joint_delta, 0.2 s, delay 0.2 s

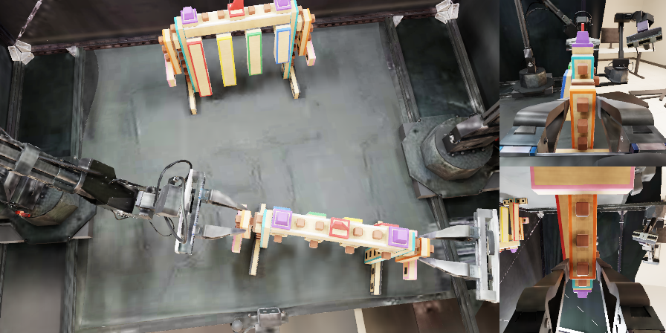R joints 94 -1 42 -66 94 133, -222 -284 209, 25 93 -27, -97 26 0, 31. L joints -18 2 54 -4 -54 3, -134 35 207, -26 -96 -1, -96 26 0, 31. Camera -273 25 910, 32 -2 -95, -11 -99 -1

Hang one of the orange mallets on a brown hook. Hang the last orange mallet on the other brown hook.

R473499503491496499469 L502508483499508500469
